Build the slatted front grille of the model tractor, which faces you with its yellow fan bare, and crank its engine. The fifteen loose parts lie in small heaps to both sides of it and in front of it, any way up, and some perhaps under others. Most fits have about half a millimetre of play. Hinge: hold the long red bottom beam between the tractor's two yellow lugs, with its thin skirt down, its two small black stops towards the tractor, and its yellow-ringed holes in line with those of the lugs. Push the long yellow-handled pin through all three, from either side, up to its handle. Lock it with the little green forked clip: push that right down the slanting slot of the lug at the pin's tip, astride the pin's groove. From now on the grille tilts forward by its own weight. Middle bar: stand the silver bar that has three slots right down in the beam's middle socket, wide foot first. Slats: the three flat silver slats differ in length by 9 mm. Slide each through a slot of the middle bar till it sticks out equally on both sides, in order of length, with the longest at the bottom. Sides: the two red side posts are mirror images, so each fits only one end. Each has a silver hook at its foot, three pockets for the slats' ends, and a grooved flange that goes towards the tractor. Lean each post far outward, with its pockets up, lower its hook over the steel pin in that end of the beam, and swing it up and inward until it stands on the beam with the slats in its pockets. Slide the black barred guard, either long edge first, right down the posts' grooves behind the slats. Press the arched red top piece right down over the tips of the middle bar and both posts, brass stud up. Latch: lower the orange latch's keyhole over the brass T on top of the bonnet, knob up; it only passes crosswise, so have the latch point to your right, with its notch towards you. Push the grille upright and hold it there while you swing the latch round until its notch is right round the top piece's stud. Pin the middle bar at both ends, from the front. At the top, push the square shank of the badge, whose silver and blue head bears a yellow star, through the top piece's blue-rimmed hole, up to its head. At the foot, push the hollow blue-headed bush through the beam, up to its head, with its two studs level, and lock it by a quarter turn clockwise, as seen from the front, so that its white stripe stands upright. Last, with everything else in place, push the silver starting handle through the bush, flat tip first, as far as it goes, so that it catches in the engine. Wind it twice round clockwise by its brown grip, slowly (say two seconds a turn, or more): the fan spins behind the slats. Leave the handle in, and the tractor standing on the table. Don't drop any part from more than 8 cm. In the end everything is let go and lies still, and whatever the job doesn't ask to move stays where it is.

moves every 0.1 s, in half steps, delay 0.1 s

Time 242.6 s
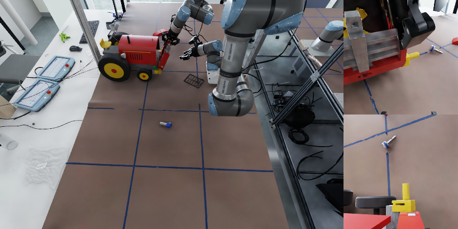C556 R486707547464589527591540489040 L516719533431557544554500584061

R500500502500500500510
R500500500500500500510
R500500500500500500510
R500500500500500500510
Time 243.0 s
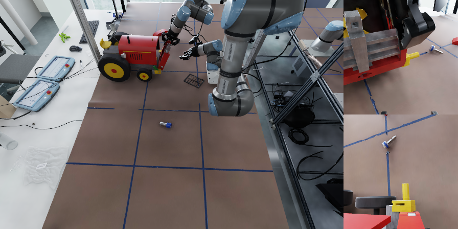C556 R486707547464589527591540489052 L516719533431557544554500584061

hold
hold
hold
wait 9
R512472491 L508504492492508500460
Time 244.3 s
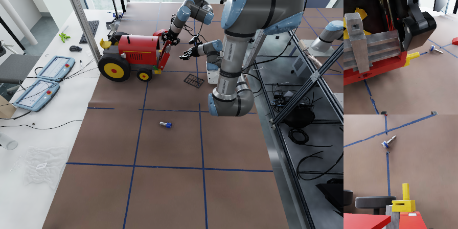C556 R486707547464589527591540489050 L516719533431557544554500584061

R523442483 L515508485484516499460
R543394470 L529514471470528499460
R560358457 L538520460458536498490
R567360475502472496500 L544522452450544498465
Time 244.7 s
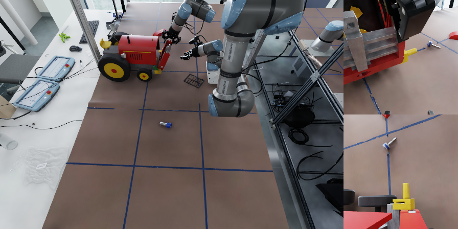C556 R489699545464589527591540489050 L518720531434561544560507580036

R568374497502446492500 L547526448446548499482
R561412523504420490500 L551526443444550497500
R554442545506402490500 L553528443444552497500
R549468560508390492500 L553528441444554495500
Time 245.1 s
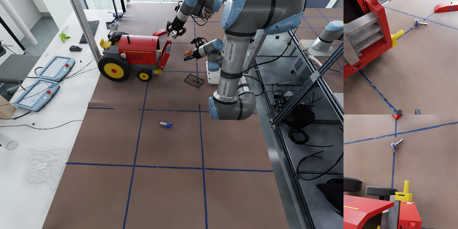C556 R497685545461590520592537511050 L524724525444572541574523563017

R545480566508384496500 L555528441446556495500
R543486568510382502500 L555528439446556493500
R541490570510382506500 L555528439447558491500
R541490570511382511500 L555528437449558490500
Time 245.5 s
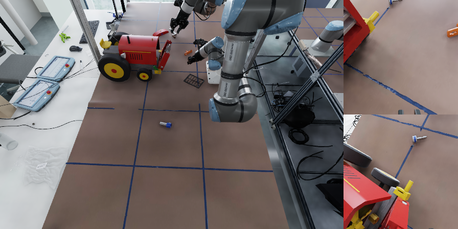C556 R502683553458591503577534554050 L531727518455582535587532537018

R541490570511382515500 L557528437451560488500
R541490570513382521500 L557528437453560486500
R541488570513384525500 L559528437453560484500
R541488570514386531500 L559528435455562482500
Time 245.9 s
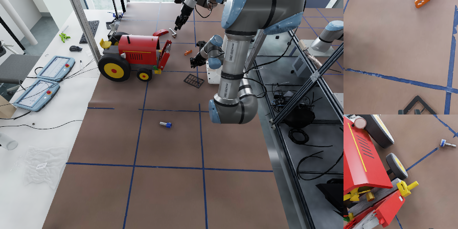C556 R507683561455588486540534585050 L538731511467590527594532508018

R541488570514386535500 L559528435455562480500
R541488570514388541500 L559528435459562478500
R541488570514390545500 L561528433461562476500
R540486572514392549500 L561528433463562474500
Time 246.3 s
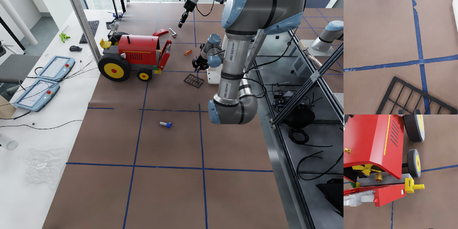C556 R511682570453582468491531595050 L545734503480597517595523478018

R540486572515394555500 L563528433465564472500
R540486572515398559500 L557546439467558474500
R540488572515400563500 L551560445471552475500
R535490564513414557500 L536568462479538483500
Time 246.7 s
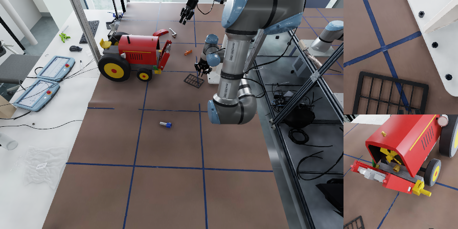C556 R516680578453574452445519582050 L552739495494600505587508452018

R529492555510428550500 L523572473487524489500
R520494539508452536500 L511556485494514492500
R513496525505470522500 L506538494498506496500
R507498514503484512500 L502522496
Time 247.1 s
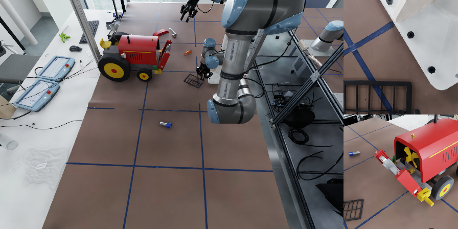C556 R519680584454567442423503564050 L555746492499600500582501443018

R504498508502492506500 L500512498
R502500504 L500506498
hold
hold
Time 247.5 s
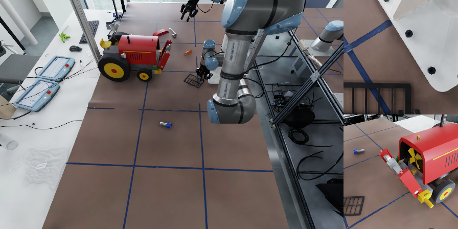C556 R520679585455567441421500561050 L555748492500600500582500443018

hold
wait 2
L502504504
L504508506
L508512510
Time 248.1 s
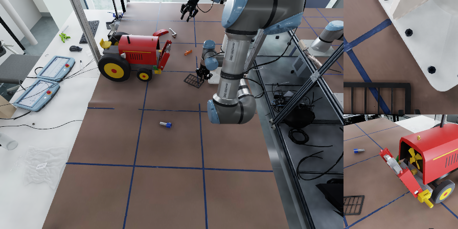C556 R520679585455567441421500561050 L555748492500600500582500443018

L511514513
L513516515
L513518513
L511520511
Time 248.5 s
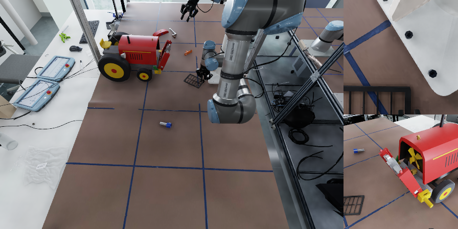C556 R520680585455567441421500561050 L556750493500600500582500443018

L508522510
L504520508
L504518506
L502512504
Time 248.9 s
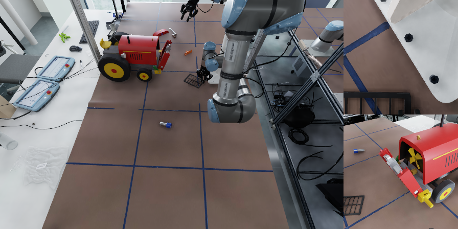C556 R520680585455567441421500561050 L557752494500600500582500443018

L502506504
L502504504
hold
hold
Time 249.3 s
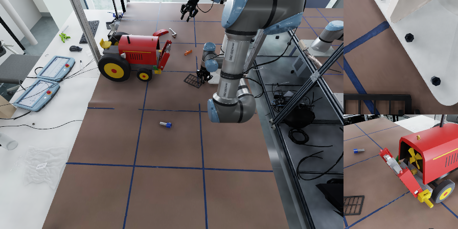C556 R520680585455567441421500561050 L557753494500600500582500443018

hold
hold
hold
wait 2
L500498498500500500482
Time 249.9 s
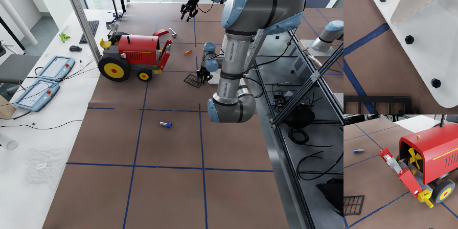C556 R520680585455567441421500561050 L557754495500600500582500443018

L500498498500500500482
L500498498500500500482
hold
L500500498500500500491
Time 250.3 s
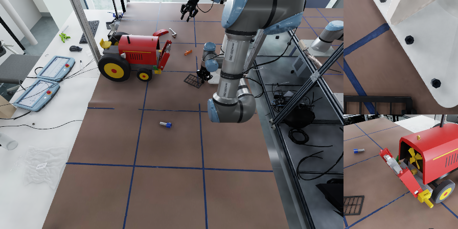C556 R520679585455567441421500561050 L557753495500600500582500443008

L500500498500500500492
L500500500500500500492
L500500500500500500492
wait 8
R498494490506488510466 L500480500
R497488478513476519466 L500460500
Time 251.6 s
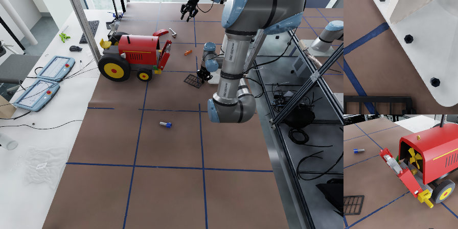C556 R520679585455567441421500561050 L557753494500600500582500443008

R494478462524456537466 L500428502
R493468446533440550490 L498402502502500502492
R493462436539428560476 L491384512512498503492
R491458430543420566492 L485374523522498507492
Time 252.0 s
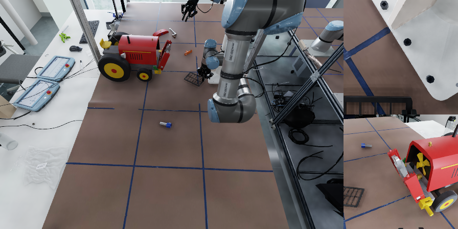C556 R519677580456566439412481544016 L557744495500600501582501443008

R490456428545416570500 L474374535535496510492
R490456428546416572500 L466374546543496514492
R492456428546416572500 L459376554551494516492
R492456426546416574500 L453378556553494517492
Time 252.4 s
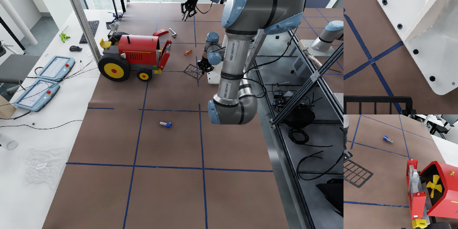C556 R518672572458565437413450506016 L554729499495599516583513445008

R492456426544416574500 L445380559555492517492
R492456426544414574500 L441382559555492517492
R490456426542414574500 L435384559555492517492
R490456426542416576500 L431386559555492515492
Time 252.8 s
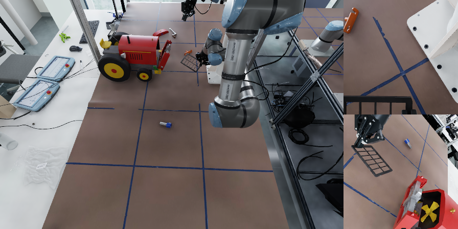C556 R517667563461565434437429467016 L548715507487592537583531452008

R490456428542416576500 L429388560555492515492
R490458428540416578500 L427388560555492515492
R490458428540416578500 L425390560555492515492
R490458428540416578500 L425392560553492515492
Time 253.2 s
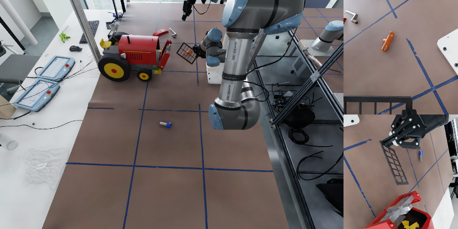C556 R516661554464564432479424439016 L539702514480580557581546464008

R493464438533428568500 L434408551545494514492
R493470446529440557500 L444422543539494512492
R494480464520458539500 L461446530526496509492
R497488476511474525500 L475466517516498505492
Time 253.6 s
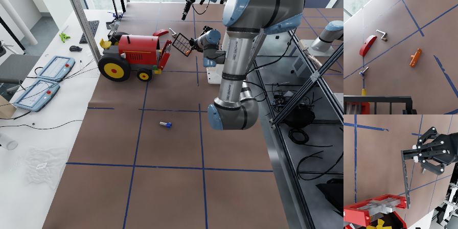C556 R516657547467564431518432429016 L532691521475567570579556475008

R497494488507486514500 L486482509510498504492
R498498494502494506500 L492492504
L496496502
hold
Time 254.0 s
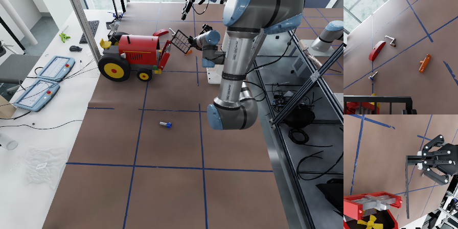C556 R515656545467564430526435428016 L530689522473564572579558478008

hold
hold
hold
hold
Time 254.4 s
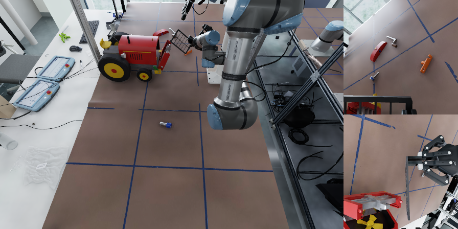C556 R515657545467564431526436428016 L530689522473563573579558479008

R499518484
R500536466
R498552450502500500500
R495564438
R489566434
R485566433
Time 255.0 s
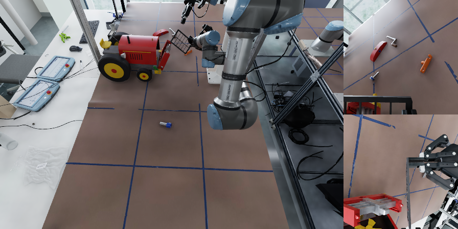C556 R514663539467565431526436428016 L530689522473563572579558479008

R483556443
R484546451
R488534463
R491524472
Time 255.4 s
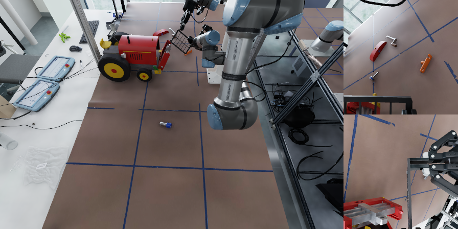C556 R512669533467565431526436428016 L530689522473564572579558479008

R495516480
R497510488
R500506492
R502502496
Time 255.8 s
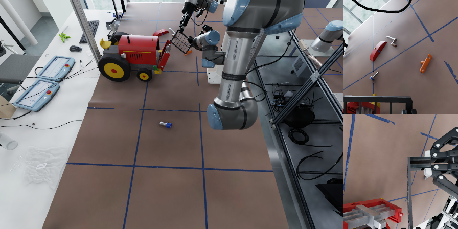C556 R511671531467565431526436428016 L530689522473564572579558479008

hold
hold
hold
R502500500500498502485
R500500500500498502485
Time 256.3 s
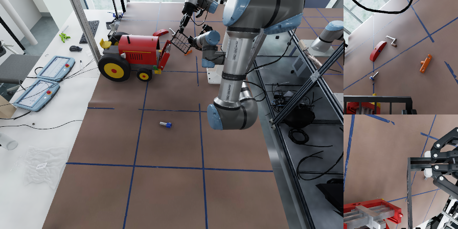C556 R511672530467565431526436428016 L530689522473563572579558479008

R500500500500500500485
hold
R500502502500500500494
R500502502
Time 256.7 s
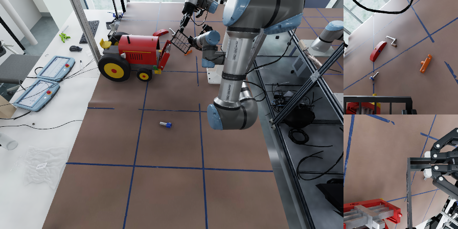C556 R512671530467565431527436428004 L530689522473563572579558479008

R500502502
R500500500
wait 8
L498502500500500500514
L498502500500500500508
L498502500500500500508
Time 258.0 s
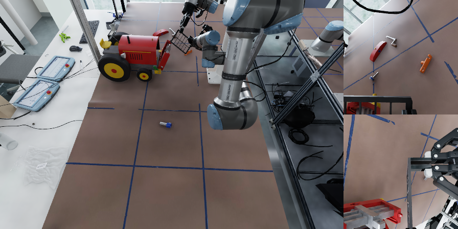C556 R512671530467565431527436428004 L530689522473563572579558479008

L500500500500500500508
L500500500500500500506
hold
hold
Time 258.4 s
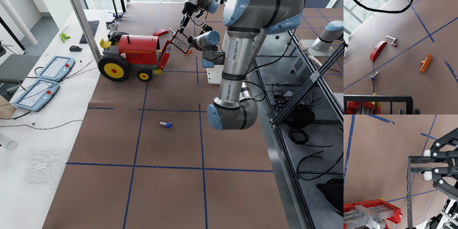C556 R512671530468565431527436428004 L530689522473563572579558479016

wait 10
L509480476
L518460453
L494462418506490504500
L469470391514480507500
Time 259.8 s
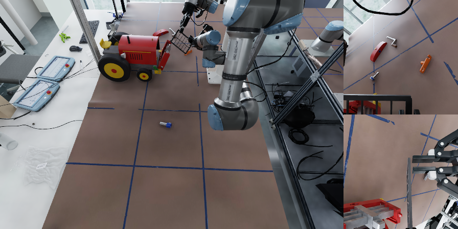C556 R512671530468565431527436428004 L531686518473563573579558479016

R498498502500510492497 L422506388525466513500
R498496502499520484497 L384540390535454516500
R496490504496542468497 L357568395541446518500
R496484504496560452497 L339588398545442518500
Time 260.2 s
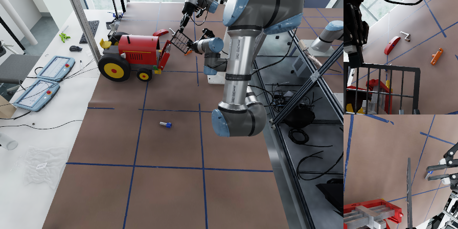C556 R511671531467566432521435427004 L522687506459553574577563497016

R494480510493576442497 L351584409541448516500
R493478514493586436497 L368576420537454514500
R487478521491592436497 L407554442527468511500
R483480525491596438497 L440534463516480507500
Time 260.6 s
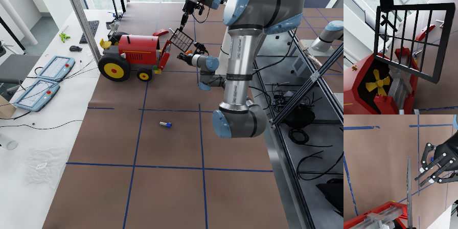C556 R510669532463573442481433428004 L505697496441538571571567524016

R479482527489600440497 L467518478510488504500
R473484529489604444497 L481510489504494502500
R467486526489606448497 L490504494
R465488522490608450497 L494502496
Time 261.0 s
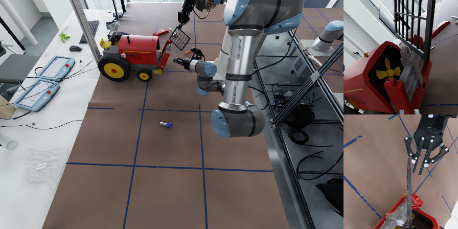C556 R508667535461580455438441448004 L501700494437534569569567530016

R461490512488610457497 L496502498
R458494504488610459497
R462496500490596466497
R466498496493582472497
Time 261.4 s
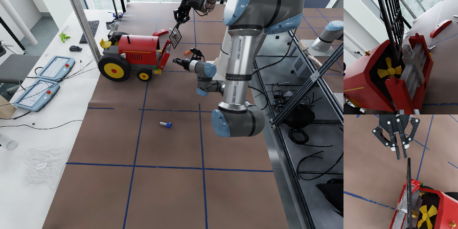C556 R503666536459586469413453486004 L500700493436534569568567530016

R470512497495556482497
R474526499498536490497
R476534501498520494497
R478538503500510498497
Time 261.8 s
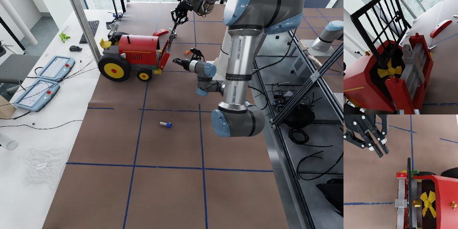C556 R500668535459588477409460507004 L500700493436534569568567530016

R482532503
R486528503
R490520502
R494512502
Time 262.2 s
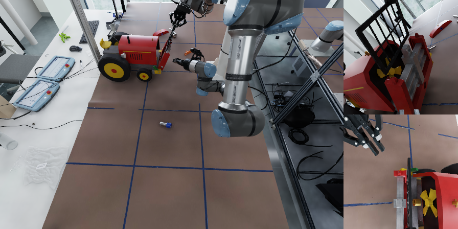C556 R498671535459588477409460509004 L500700493436534569568567530016

R496508502
R498504502
R498502502
hold
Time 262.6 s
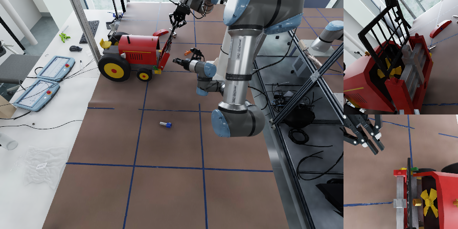C556 R497672536459588478409460509004 L501700494436534569568567530016

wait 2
R502500500
R502502500
R500504500
R500506500
R500506500
R498508500
R498508498
R498506498
R498506498
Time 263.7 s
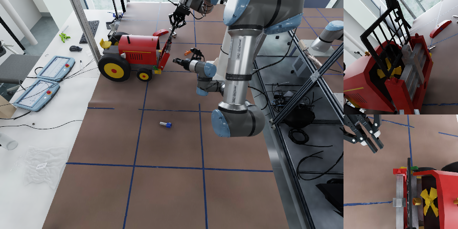C556 R497673536459588478409460509004 L500700493436534569568567530016

R498506500
R498506500
R498506500
R498506500
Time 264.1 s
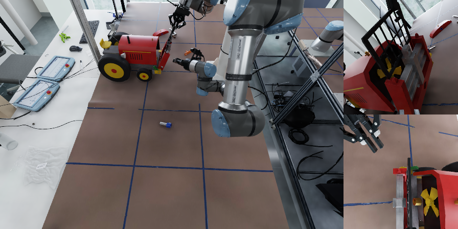C556 R497674536459588478409460509004 L500700493436534569568567530016

R498508500
R498506500
R498504500
hold
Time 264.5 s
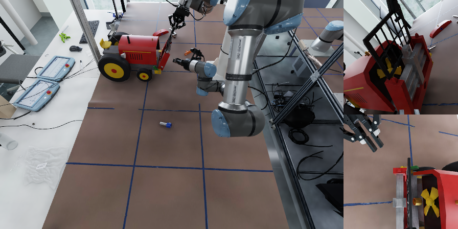C556 R496675536459588478409460509004 L500700493436534569568567530016

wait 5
R498508500
R494516500
R492520500
R490524500
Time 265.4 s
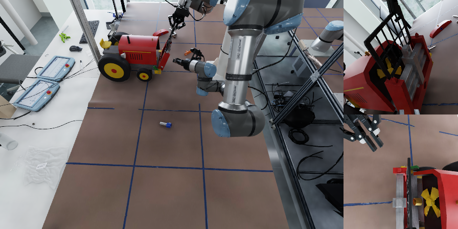C556 R496676536459588478409460509004 L500700493436534569568567530016

R488526501
R488526501
R488528501
R488530503
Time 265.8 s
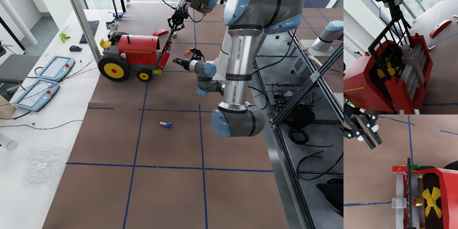C556 R495679536459588478409460509004 L500700493436534569568567530016

R488528503
R488528503
R488528501
R488528501
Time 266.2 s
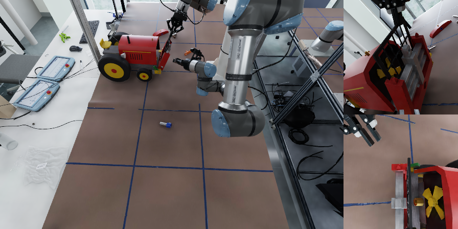C556 R493682536459588478409460509004 L500700493436534569568567530016

R488528501
R488530501
R488528503
R488528503
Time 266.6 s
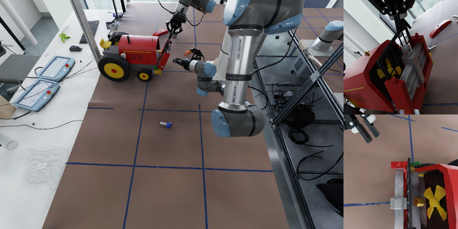C556 R492686536459588478409460509004 L500700493436534569568567530016

R488528503
R488528501
R488528501
R488526501
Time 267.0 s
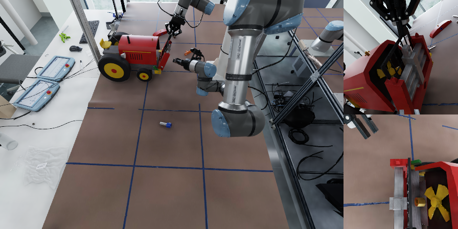C556 R490689536459588478409460509004 L500700493436534569568567530016

R490524500
R490522500
R492520500
R492518500
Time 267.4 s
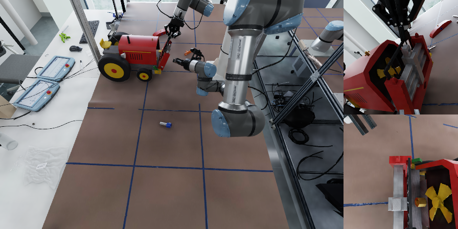C556 R489692536459588478409460509004 L500700493436534569568567530016

R492516502
R494514502
R494514502
R494512500
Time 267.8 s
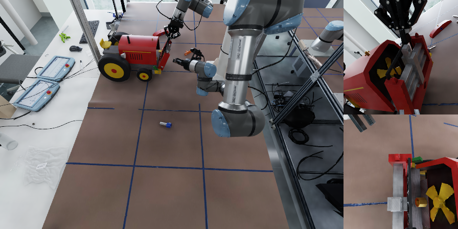C556 R488694537459588478409460509004 L500700493436534569568567530016

R496510500
R496510500
R496508500
R496508500
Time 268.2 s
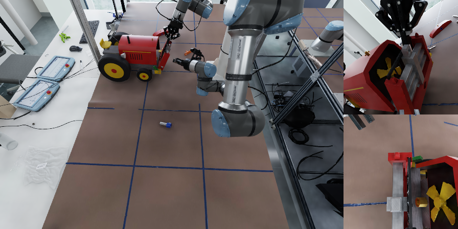C556 R488695537459588478409460509004 L500700493436534569568567530016

R496508500
R496508500
R498508500
R498508500
